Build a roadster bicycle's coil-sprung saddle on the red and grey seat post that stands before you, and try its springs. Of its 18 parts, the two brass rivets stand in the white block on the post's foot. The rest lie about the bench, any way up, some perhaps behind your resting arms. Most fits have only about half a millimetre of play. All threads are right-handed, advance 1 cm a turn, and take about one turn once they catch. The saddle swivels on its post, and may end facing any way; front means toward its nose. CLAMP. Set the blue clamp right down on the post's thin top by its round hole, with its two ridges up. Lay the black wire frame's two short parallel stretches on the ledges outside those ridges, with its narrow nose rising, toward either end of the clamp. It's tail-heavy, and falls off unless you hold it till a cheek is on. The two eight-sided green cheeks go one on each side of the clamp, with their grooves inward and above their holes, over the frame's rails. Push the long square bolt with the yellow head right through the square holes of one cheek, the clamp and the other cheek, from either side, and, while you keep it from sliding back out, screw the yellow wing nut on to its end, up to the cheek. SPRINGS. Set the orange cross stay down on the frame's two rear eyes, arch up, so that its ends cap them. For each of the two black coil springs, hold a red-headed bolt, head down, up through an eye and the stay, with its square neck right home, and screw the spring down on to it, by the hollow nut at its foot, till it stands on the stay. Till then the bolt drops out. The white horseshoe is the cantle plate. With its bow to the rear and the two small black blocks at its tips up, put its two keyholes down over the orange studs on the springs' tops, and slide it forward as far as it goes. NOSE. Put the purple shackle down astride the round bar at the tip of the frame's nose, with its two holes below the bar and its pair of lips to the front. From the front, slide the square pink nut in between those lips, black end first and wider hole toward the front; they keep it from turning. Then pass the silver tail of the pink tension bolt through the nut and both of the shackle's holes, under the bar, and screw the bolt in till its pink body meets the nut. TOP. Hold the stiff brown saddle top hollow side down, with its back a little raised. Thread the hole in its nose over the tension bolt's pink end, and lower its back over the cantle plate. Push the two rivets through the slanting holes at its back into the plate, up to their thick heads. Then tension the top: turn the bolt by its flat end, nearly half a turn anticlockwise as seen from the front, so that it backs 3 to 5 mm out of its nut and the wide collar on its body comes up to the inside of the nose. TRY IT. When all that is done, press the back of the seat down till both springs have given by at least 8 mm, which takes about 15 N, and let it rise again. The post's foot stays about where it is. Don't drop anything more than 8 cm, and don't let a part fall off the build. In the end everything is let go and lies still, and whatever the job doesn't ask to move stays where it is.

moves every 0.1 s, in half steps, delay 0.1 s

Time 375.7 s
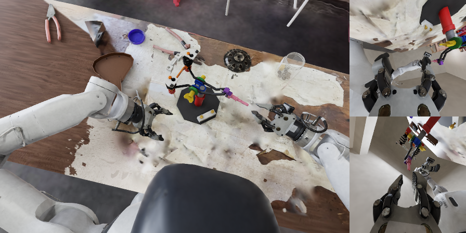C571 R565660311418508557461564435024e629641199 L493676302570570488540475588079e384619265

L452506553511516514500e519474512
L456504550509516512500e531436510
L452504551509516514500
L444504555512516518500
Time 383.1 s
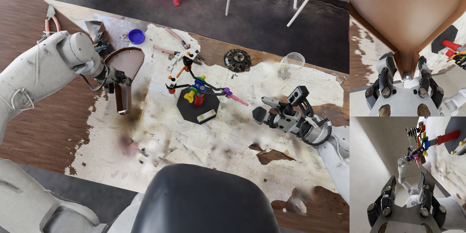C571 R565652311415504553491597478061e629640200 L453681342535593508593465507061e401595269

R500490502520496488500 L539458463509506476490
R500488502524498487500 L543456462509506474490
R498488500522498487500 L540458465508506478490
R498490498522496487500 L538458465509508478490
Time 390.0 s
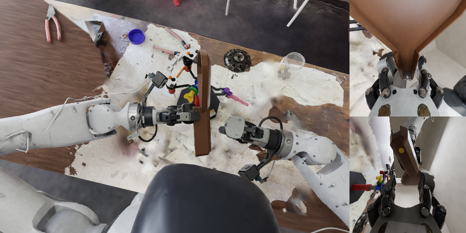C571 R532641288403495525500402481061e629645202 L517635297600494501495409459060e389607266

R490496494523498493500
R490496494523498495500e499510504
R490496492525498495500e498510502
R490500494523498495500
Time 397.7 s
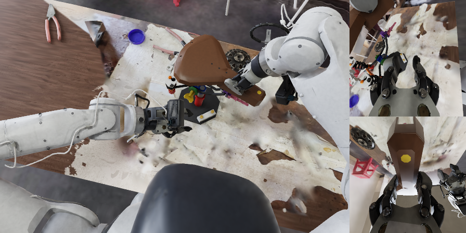C571 R545641323474595518445500417050e594600243 L513656297589545512499527404031e389601261

R508532500 L504508499518504506500
R508536498 L505508497514504507500
R504530499 L505506497511502506500
R504526501e494486493 L503504497511502504500
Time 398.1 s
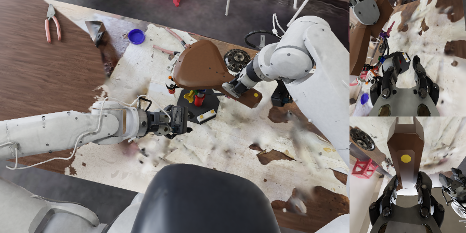C571 R545647323476595518446502416050e593597241 L514657297587547515496537407031e390599261

R502516500e488480490 L505508497518504506500
R506504501 L506512499522504509500
R504502501 L505512497521504510500
L505510497520504508500
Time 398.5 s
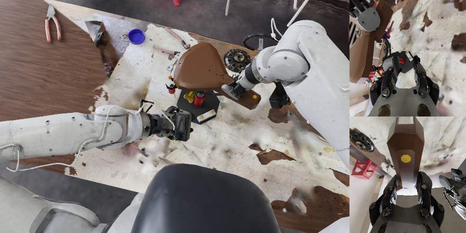C571 R546649323476595518445502416050e592595240 L515659297585549520493549413031e392597261

Re490484492 L505512497522504509500
Re486482491 L505514497522504509500
R506500499 L505508495511504506500
L501504496
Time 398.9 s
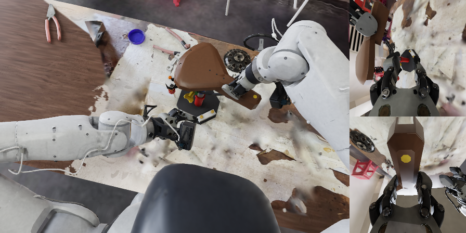C571 R546649323476595518445502416050e590594239 L516661297583550526488561422031e395594262

hold
hold
hold
hold
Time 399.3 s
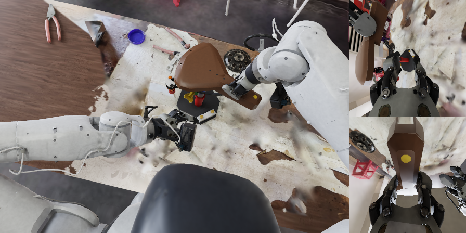C571 R546649323476595518445502416050e590593239 L516661297583550525487561422031e395594262

hold
hold
hold
R500510500
R500522500
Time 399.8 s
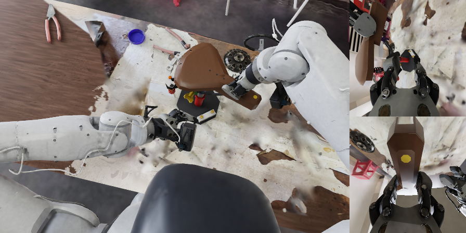C571 R546650323476595518445502416050e590593239 L516661297583550525487561422031e395594262

R502528500
R502526500
R502520500
R502512500e493492497
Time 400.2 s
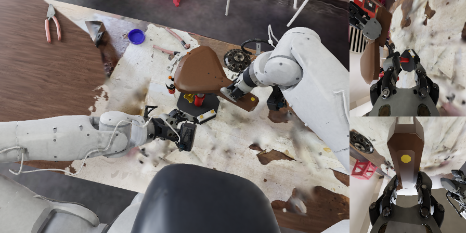C571 R546654323476595518445502416050e591594239 L516661297583550525487561422031e395594262

R502512502e491492498
R504512501
R502514500
R502514500
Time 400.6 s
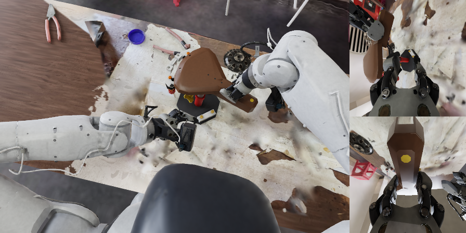C571 R546657323476595518445502416050e590593239 L516661297583550525487561422031e395594262

R502510500
R504504499
hold
hold
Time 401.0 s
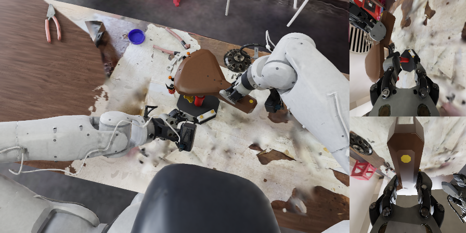C571 R546658323476595518445502416050e590593239 L516661297583550525487561422031e395594262

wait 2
R497502505
R491502508
R489502506
R489500506
R487500507
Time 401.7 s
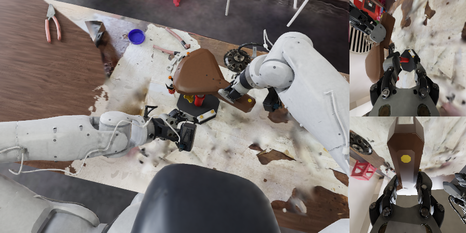C571 R545658324476595518445502416050e589594240 L516661297583550525487561422031e395594262

R487500507
R487500507
R488498509
R490498508
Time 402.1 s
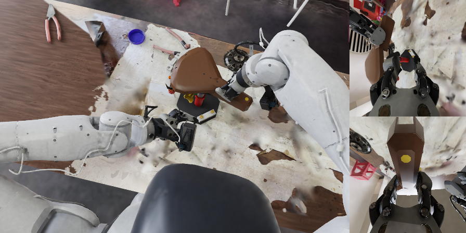C571 R542658326476595518445502416050e588594242 L516661297583550525487561422031e395594262

R490500508
R488500509
R487500507
R487500507
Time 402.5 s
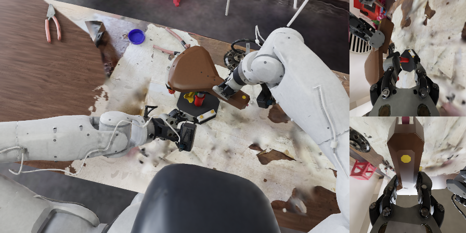C571 R540658327476595518445502416050e586594243 L516661297583550525487561422031e395594262

R488500509
R488500509
R487500507
R487500507
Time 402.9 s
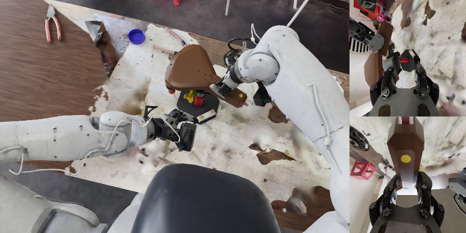C571 R538658329476595518445502416050e584595245 L516661297583550525487561422031e395594262

R489500506
R493500506
R497498503
hold
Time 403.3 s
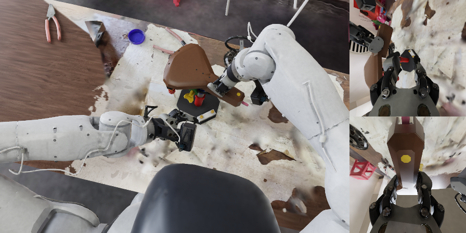C571 R537658330476595518445502416050e582595246 L516661297583550525487561422031e395594262

hold
hold
R496504501496500499490
R496508501492498493490
R497510503494498491490
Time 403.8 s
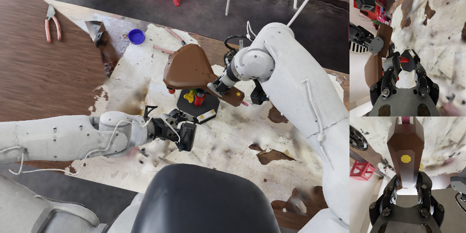C571 R537659330477596516445501416050e581596247 L516661297583550525487561422031e395594262

R497508503496500493490
R498504500
R500502500
hold
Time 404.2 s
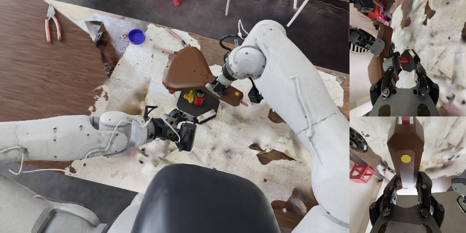C571 R536660330481597513446501416050e578597249 L516661297583550525487561422031e395594262

hold
hold
R502502500498500500518
R502500500500500500518
R500500500500500500515
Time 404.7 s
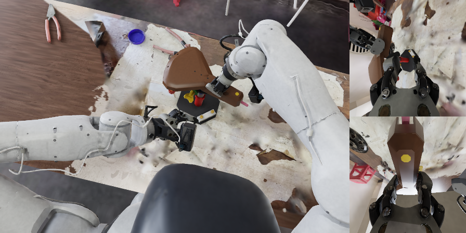C571 R536660330481597513446500416057e578597249 L516661297583550525487561422031e395594262

hold
hold
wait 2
R504482499
R505462497
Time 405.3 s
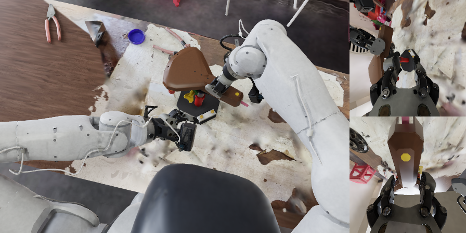C571 R536659330481597513446500416066e578596249 L516661297583550525487561422031e395594262

R505448497
R505446497
R504468499e488484490
R500488502e489488494
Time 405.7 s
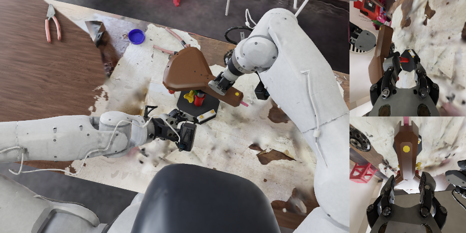C571 R537651329480597512446500416066e577595248 L516661297583550525487561422031e395594262

hold
hold
hold
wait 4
R498502480497510513460 L505512505508508510500
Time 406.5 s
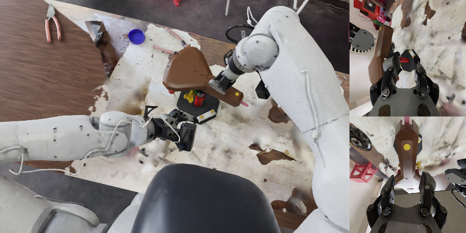C571 R538650329481597513446500416066e577593246 L516661297583550525487561422031e396593262

R497504458491518526460 L508524510517516521500
R503504446488520529465 L509528514520520524500
R502506444488520529484 L509528514518520525500
R502506444488520531494 L511528514518518525500
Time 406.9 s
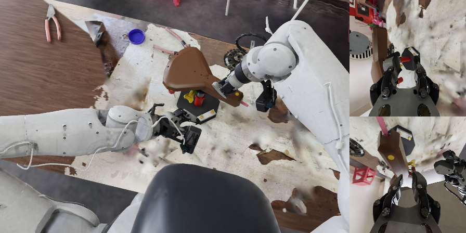C571 R537651321465593511437485424022e586592241 L517666299577559522469566432031e402589264

R502506444488520531500e557496449 L511528512520518524500
R503506446488520529500e554500447 L511528512520520524500
R505506448488520529500 L511528514520520526500
R508508449488520531500 L511528514520520524500
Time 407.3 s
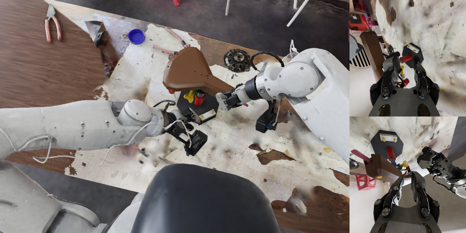C571 R537651311447584510432464436018e598593231 L518672302569570521448567447031e413585266

R512510450488522529500 L511528512518520525500
R517512455488522529500 L509528512518520525500
R519512457488520531500 L511526514520520524500
R525516462488520531500 L511528512518520525500
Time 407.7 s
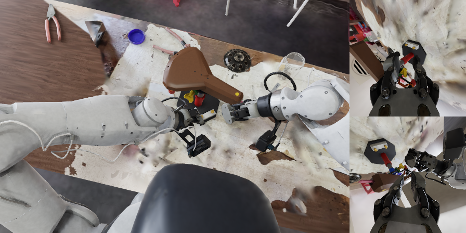C571 R539653302431571514433445451018e610598220 L520677305558578522429562466031e424581268

R529516465488520531500 L513528512518520525500
R534518468488522531500 L511528512520520524500
R537518472488522531500 L511528512520520524500
R535518480488520531500 L511530512518518525500
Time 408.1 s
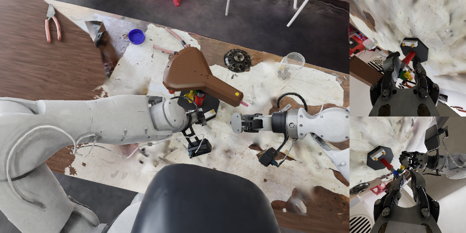C571 R545656295419556520441427465018e621609209 L522683308546585526415551485031e436580268

R534516489488520531500 L511528512518520525500
R532516497488522531500e525564462 L511528512520520524500
R531516503489522533500e520560467 L511528512520520524500
R529512512489520533500 L511530512518520527500
